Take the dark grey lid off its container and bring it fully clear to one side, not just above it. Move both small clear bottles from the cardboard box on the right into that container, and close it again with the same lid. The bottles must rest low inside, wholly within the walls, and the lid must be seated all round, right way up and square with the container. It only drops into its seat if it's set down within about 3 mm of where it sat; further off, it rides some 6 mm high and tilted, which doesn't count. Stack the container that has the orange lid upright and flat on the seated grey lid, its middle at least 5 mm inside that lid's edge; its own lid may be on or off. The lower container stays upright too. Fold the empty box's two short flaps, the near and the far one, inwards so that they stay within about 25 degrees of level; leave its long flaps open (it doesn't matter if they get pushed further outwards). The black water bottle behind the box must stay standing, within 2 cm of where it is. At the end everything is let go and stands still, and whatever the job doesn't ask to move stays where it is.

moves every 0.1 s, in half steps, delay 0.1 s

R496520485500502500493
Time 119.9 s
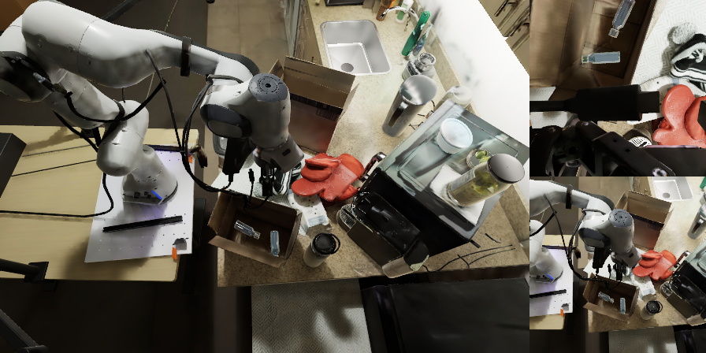C563 R502678334500600495504505600087e386594366

R490540469503502500493
R485562453503504500484
R482574440503504500489
R481578435503504500492
R481580435502502499488
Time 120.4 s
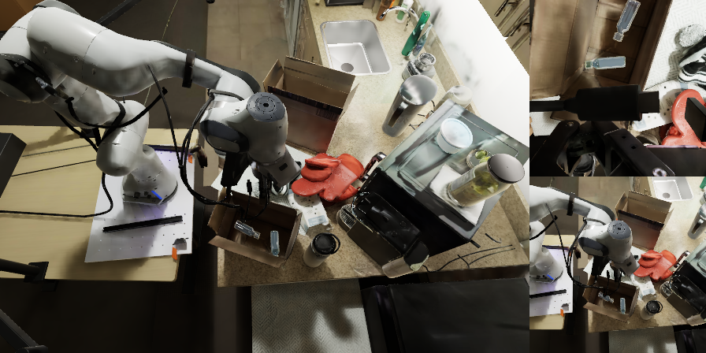C563 R500687328499600496507504600069e388594365

R481578438503502497488
R481578438503502497488
R485558453504502499494
R486558454504502499488
R488562453504502499488
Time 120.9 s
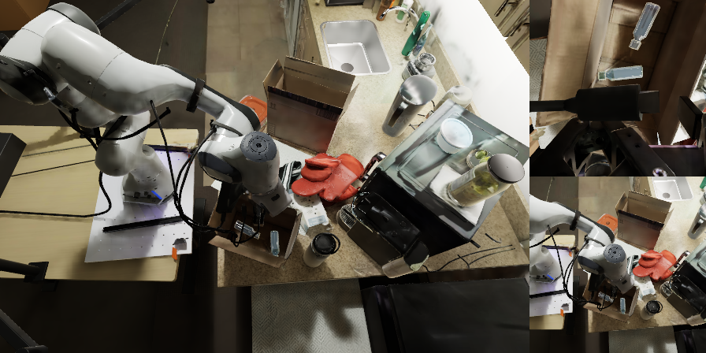C563 R496700317499600497509503600055e393594363

R484570446505504496491
R488558456
R486562454503502497495
R488564453503500497495
R487568449
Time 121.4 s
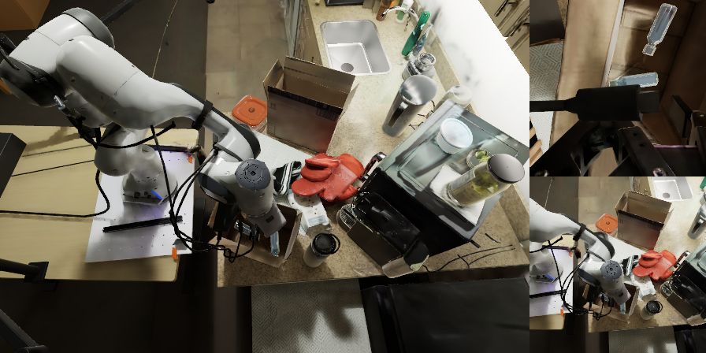C563 R493712309499600499511501599041e399595361

R485576443
R483578441
R486570447
R484560436
R481548425
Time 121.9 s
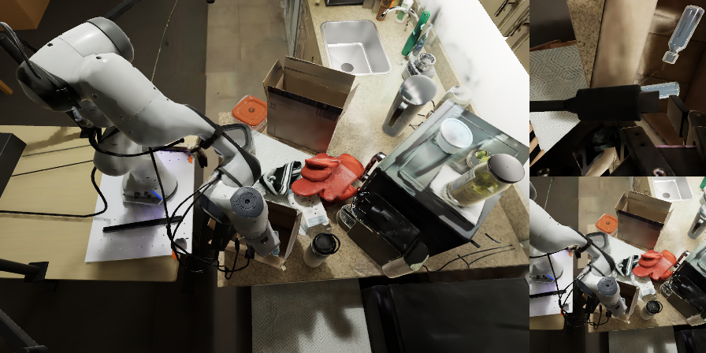C563 R490725300500600500511500599039e408596359

R483532429
R499510473
R519492520
R527486540
R532478562
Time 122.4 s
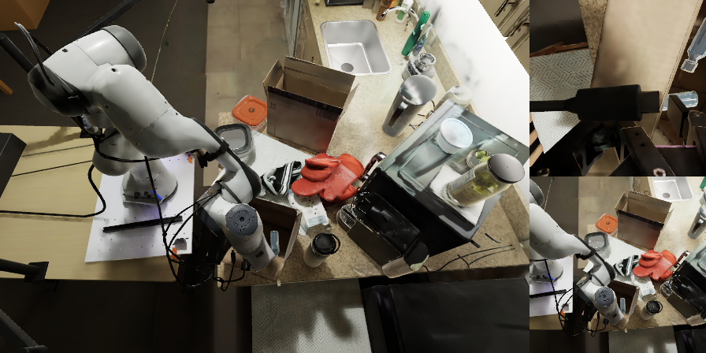C563 R488730294499600500511500599039e413598357

R530472576
R525466588
R514468574
R509472578
R507476582
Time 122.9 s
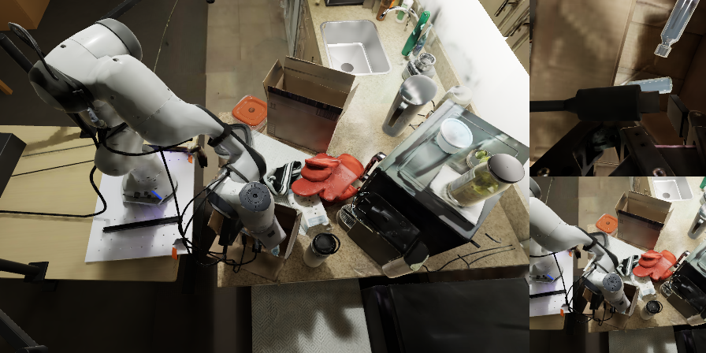C563 R496728307501600499510501599039e411597360

R508480589
R510490598
R511498599
R507502582
R509508578
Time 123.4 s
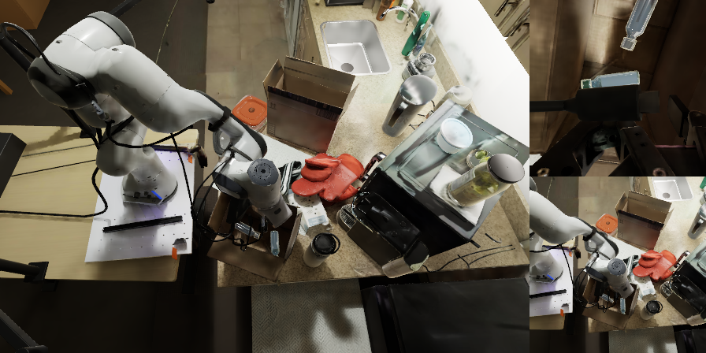C563 R500728323500600500510500599039e409596362

R512510578
R513510570
R518506576
R521502580
R525500588
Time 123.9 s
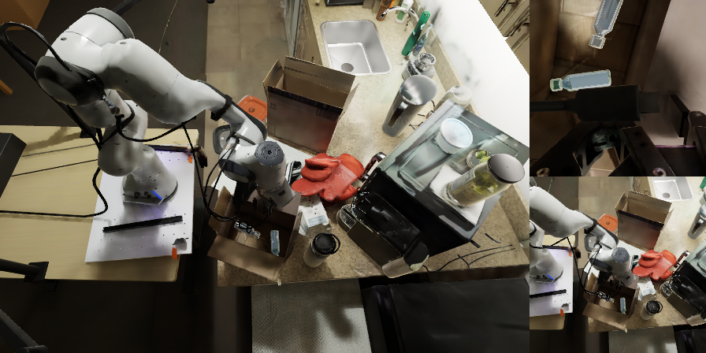C563 R503730337500600501510499600039e410596365

R519498567
R519496567
R517494566
R519490567
R519490562
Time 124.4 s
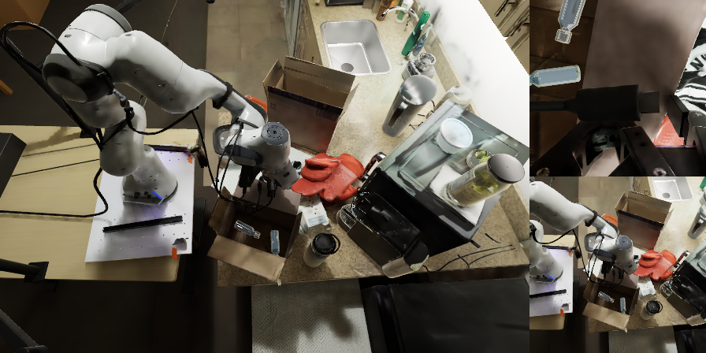C563 R506730352500600501510499600039e411596367

R516484551
R509480539
R507478531
R502476524
R499476521
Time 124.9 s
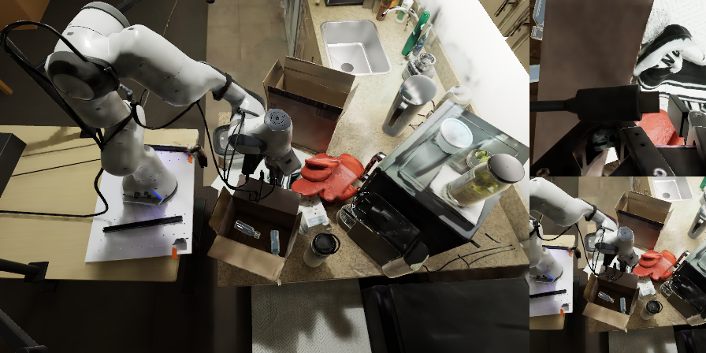C563 R508729362500600501510499599039e411596369

R497474518
R494474518
R493476516
R490476516
R490478510
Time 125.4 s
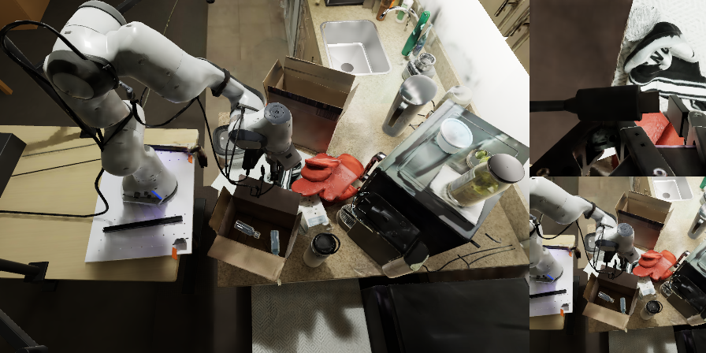C563 R509728365501600501510499599039e410596369

R489480506
R491482502
R490484500
R490486500
R490486500
R490486500
R490486500
R490486500
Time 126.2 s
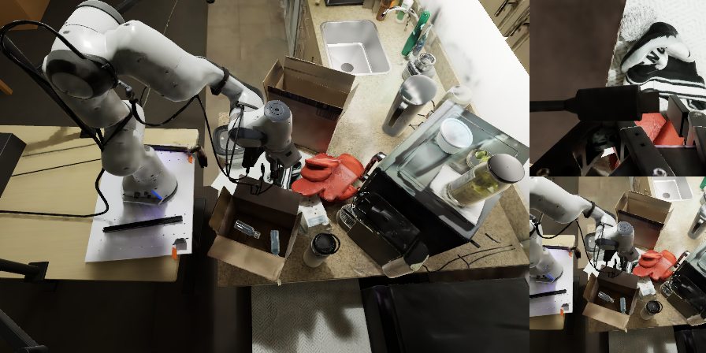C563 R509727366501600501510499599039e409596369

R493486501
R496488501
R498492501
hold
hold
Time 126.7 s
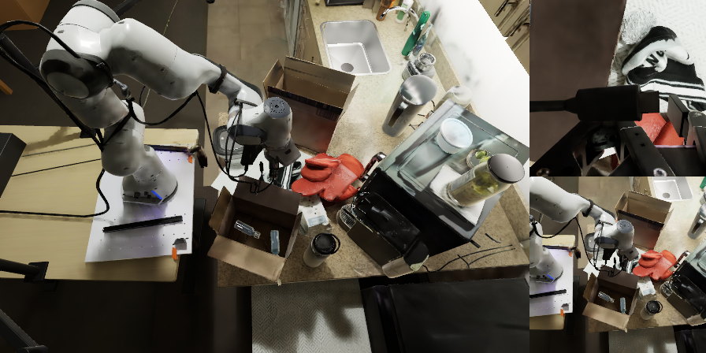C563 R508725367500600500511500599039e407595369

R502504499
R502504499
R502504499
R502504499
R502504499
R502504499
R502504499
R502504499
R502504499
R502504499
R502504499
R489506519496500501500
R477508539493498501500
R464510563488494502500
R451510579486492501500
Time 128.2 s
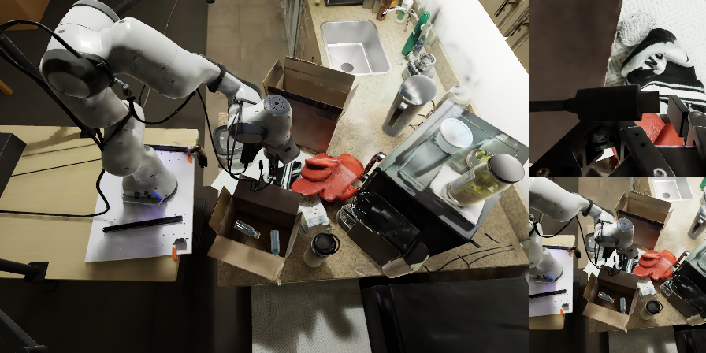C563 R506726370499600497510504599039e407595370

R448508578487494500500
R442504578486494499500
R440500575486494499500
R438498576485494497500
R450496553490496498500
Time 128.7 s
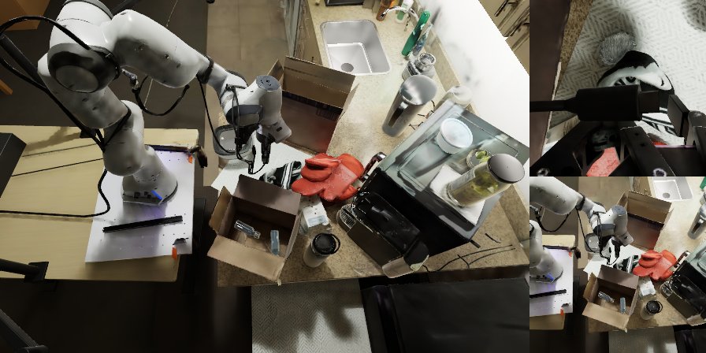C563 R499729384498599487505513599039e406595373

R450496553490494498500
R448496553487494497500
R442498565486494499500
R453496551489496499500
R452498555489494499500
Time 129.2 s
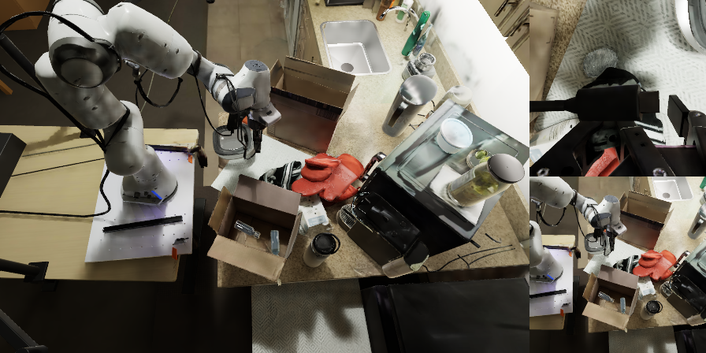C563 R492730397499598479501521598039e403595375

R452498555487494497500
R445502565485494497500
R455500549489496499500
R455504552489494499500
R457506555486494499500
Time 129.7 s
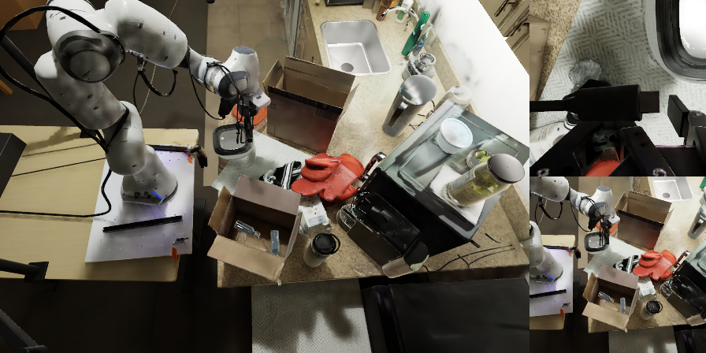C563 R484731408501596472497528596039e402595378

R452508567484494500500
R464508555487496500500
R465508562487494500500
R468508565487494500500
R462510577484494500500
